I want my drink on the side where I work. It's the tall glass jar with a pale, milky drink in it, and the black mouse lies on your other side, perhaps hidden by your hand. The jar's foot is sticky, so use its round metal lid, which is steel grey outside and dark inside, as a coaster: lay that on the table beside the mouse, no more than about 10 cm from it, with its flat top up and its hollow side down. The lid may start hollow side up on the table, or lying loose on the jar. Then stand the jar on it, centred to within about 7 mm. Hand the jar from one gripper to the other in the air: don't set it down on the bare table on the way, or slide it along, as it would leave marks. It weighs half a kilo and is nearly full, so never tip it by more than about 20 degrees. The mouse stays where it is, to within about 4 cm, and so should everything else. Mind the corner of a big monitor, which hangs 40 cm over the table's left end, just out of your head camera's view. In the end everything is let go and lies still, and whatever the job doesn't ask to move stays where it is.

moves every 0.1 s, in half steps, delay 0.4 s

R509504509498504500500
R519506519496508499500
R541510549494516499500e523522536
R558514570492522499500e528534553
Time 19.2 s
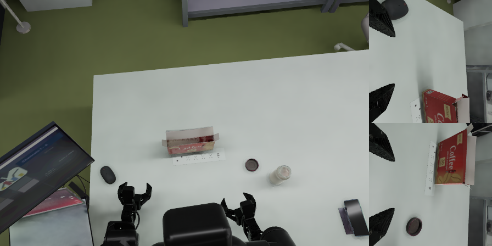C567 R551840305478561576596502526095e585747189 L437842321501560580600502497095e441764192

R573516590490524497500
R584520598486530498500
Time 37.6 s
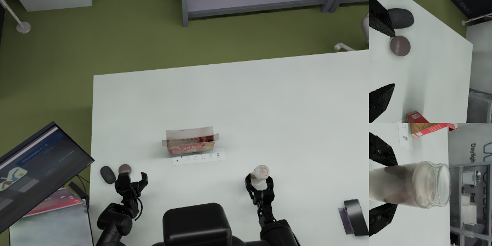C567 R582845331500539592600499501070e597758217 L430843329486566574598498520095e412761209

R374488501502470500490e480514511 L564464451506538499500e465458480
R372486501501470504490 L564468449504538501500
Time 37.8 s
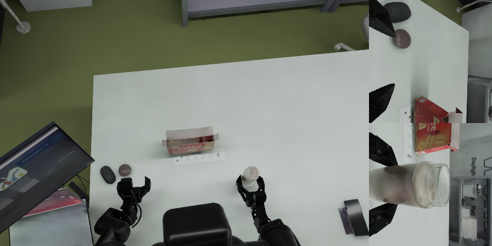C567 R569846330489539591599500512070e597758217 L436839325497564577600498506095e407756205

R372486501503470505490 L560466453504536501500
R372488503504470503490 L558464454506534499500
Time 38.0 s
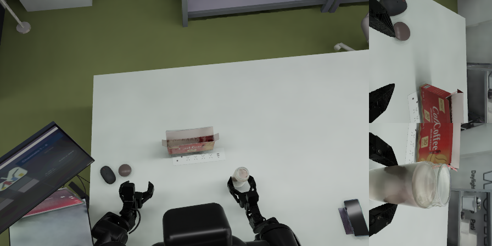C567 R557846329478539589597499524070e596759218 L442835320507562578600498493095e403752203

R372490501502468502490 L548472461504528501500
R374488501502468502490 L542480466502524500500
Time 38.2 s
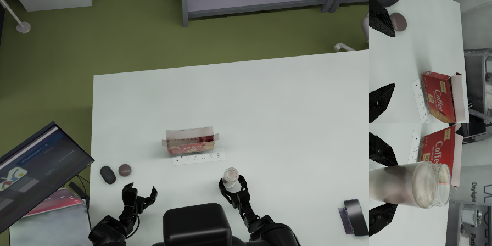C567 R544846328468539586594499535070e595761219 L449831315518561577598498479095e399747201

R374486503504470503490 L530484478502516500500
R370486502504470503490 L519490485502510500500
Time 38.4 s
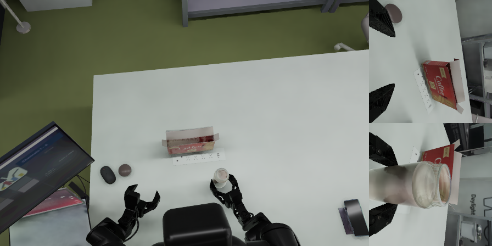C567 R531845327458539582589500545070e593762222 L455828311528559576594499466095e395743201

R370488500504468503490 L511494492502506500500
R370486502504468503490 L505498497
